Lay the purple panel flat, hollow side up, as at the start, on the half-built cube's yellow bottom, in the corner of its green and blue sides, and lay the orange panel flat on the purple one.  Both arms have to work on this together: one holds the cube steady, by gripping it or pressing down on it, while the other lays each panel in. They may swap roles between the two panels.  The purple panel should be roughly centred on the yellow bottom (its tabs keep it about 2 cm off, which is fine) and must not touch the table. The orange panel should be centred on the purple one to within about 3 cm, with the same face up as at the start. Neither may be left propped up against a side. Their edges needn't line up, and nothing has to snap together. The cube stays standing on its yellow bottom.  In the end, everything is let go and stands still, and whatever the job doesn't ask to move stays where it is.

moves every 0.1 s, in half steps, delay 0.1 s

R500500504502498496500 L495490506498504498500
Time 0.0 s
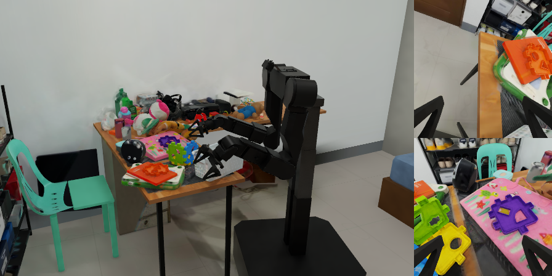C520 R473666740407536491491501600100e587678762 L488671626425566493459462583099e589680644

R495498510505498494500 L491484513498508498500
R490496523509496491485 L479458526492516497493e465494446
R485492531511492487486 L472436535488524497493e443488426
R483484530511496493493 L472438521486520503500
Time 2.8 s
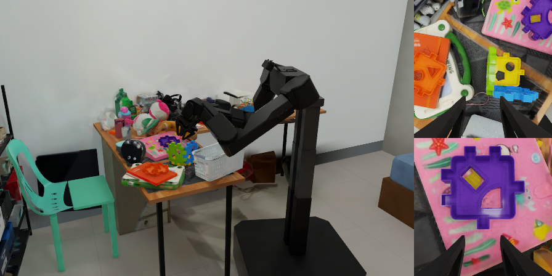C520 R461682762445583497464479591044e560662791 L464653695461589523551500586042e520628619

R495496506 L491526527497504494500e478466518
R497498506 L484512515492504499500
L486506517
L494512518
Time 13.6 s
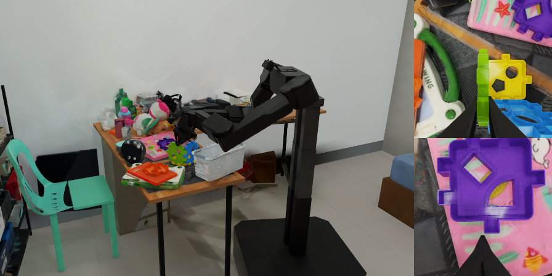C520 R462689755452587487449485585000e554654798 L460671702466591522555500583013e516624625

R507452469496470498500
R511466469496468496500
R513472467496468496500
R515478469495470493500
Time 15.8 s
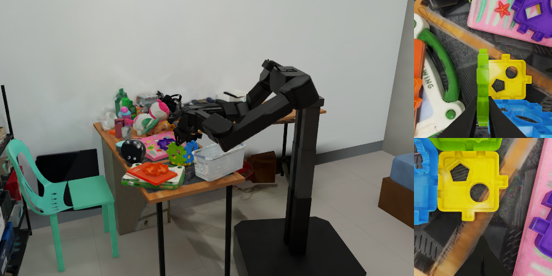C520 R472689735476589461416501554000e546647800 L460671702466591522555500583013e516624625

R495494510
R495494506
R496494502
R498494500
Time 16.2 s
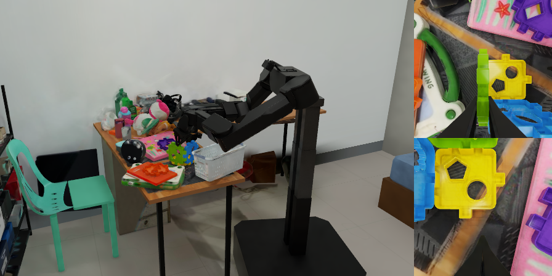C520 R471689737475589462416500555000e546647801 L460671702466591522555500583013e516624625

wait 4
R498494504502504500514
R495490510502506502506
R490472519503514508508
R487458531505522511500
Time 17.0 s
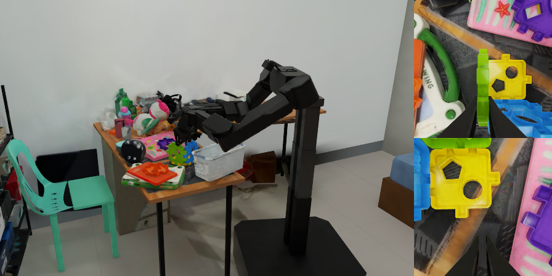C520 R470688738473589465419499559007e547646801 L460671702466591522555500583013e516624625

R488454537503526512515
R490466541505528513511
R491482545505528513517
R490488541503524510511
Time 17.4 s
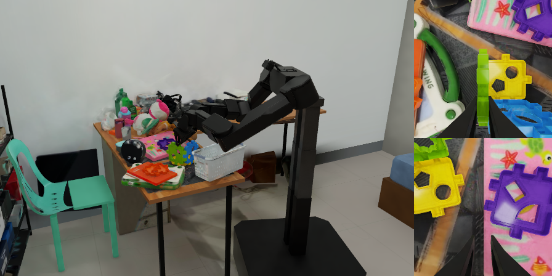C520 R465680748458587476434488574023e549646804 L460671702466591522555500583013e516624625

R497498530503516506506e513496511
R494504523503512506509e509496509
R496510522504510504509
R499516514500508502505
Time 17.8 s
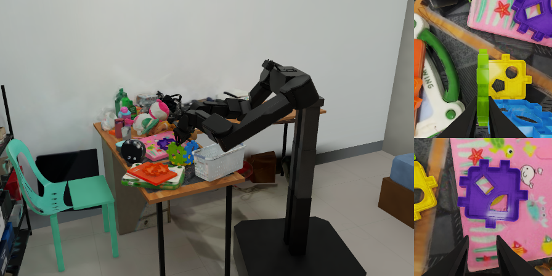C520 R461677755449585485446482582036e551646805 L460671702466591522555500583013e516624625

R501520514500508500500
R501518514502508498500
R501516508
R500520502
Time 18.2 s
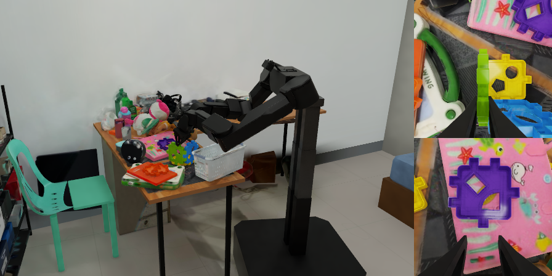C520 R460678758447584488450480584039e552646805 L460671702466591522555500583013e516624625

R496522500498502498500
R494526499
R496524500498504498500
R500520496
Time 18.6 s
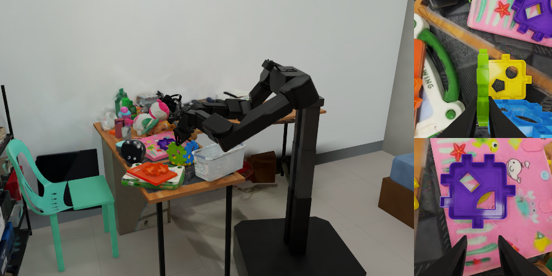C520 R459680760446584490452479585039e552646805 L460671702466591522555500583013e516624625

R503516488
R503514486
R503514486
R503510490
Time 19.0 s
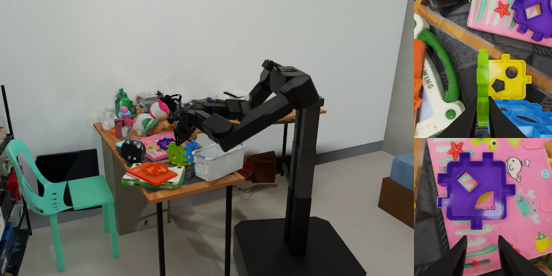C520 R458681760446584490452479585039e552646805 L460671702466591522555500583013e516624625

R502506496
R504506500
R504504500
R504504498
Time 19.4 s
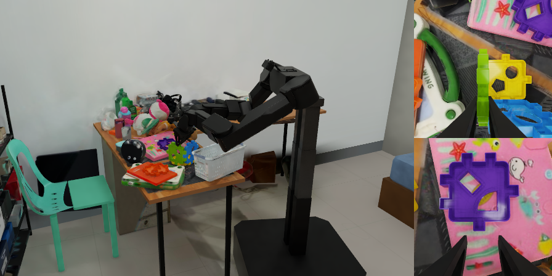C520 R459681759447584490452480585039e552647804 L460671702466591522555500583013e516624625

R502502498
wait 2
R498508498
R496516498502498500500
R494522497
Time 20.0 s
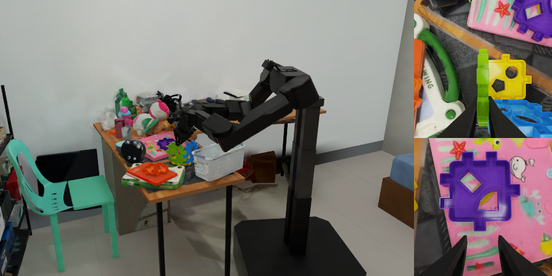C520 R458682759446584490452480586039e552647804 L460671702466591522555500583013e516624625

R492524497
R490520495
R490514495
R490510497
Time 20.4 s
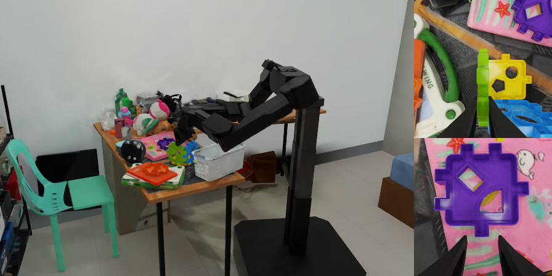C520 R458687759447584490452480586039e551648803 L460671702466591522555500583013e516624625

R486506497
R484504496
R482500496
R488498497
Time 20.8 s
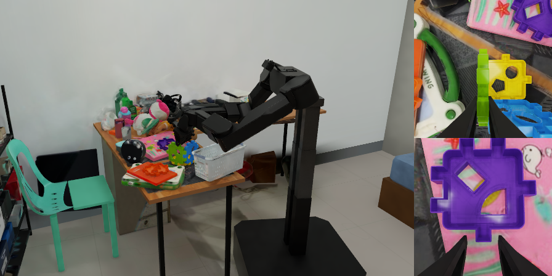C520 R456689758447584490452480586039e551649802 L460671702466591522555500583013e516624625

R492498497
R494496497502500500494
R494498497502500500494
R494496497502498502488
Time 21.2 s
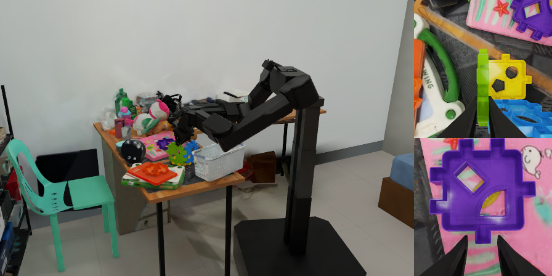C520 R456689758447584491452479585033e550649801 L460671702466591522555500583013e516624625

R496498496500498500488
R498498498500500500488
R498498500500500500488
R498498498500500500490
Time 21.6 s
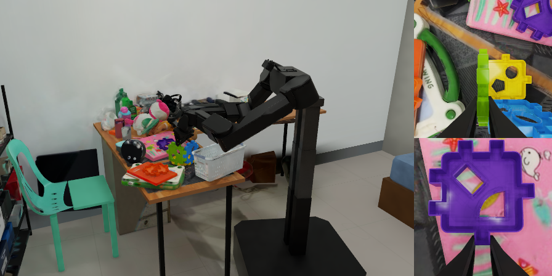C520 R455689758447584491452479585017e549649801 L460671702466591522555500583013e516624625

R498498498500500500491
R498498498500500500494
R498498502500500502494
R498498502500500502504
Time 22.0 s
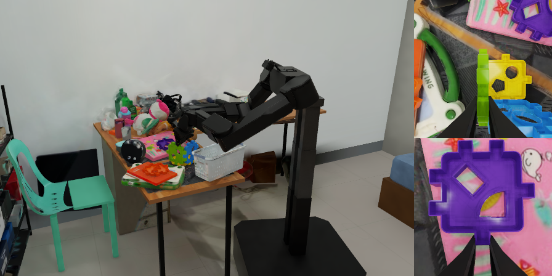C520 R455689758447584491452479585016e549649801 L460671702466591522555500583013e516624625

hold
hold
hold
R500498502500500500514
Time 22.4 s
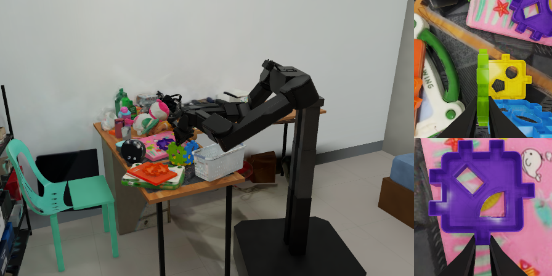C520 R455689758447584491452479585016e549649801 L460671702466591522555500583013e516624625

R500498502500500500512
R500498502500500500508
hold
hold
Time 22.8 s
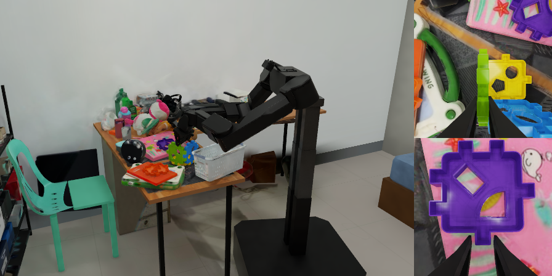C520 R455689758447584491452479585027e549649801 L460671702466591522555500583013e516624625

hold
R498498502
R496498500
R494498497500498500500
R494498497
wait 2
